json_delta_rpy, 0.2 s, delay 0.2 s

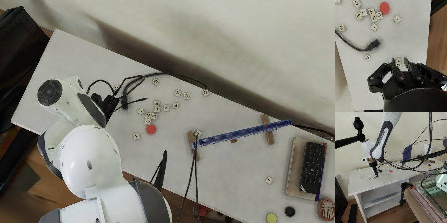R 413 403 36, 1 -15 -99, -100 1 -1, 38. Camera 381 127 1266, 12 6 -99, 43 -90 0

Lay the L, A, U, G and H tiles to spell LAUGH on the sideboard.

{"arm": {"position": {"x": -6.6, "y": 12.0, "z": 28.1}}}
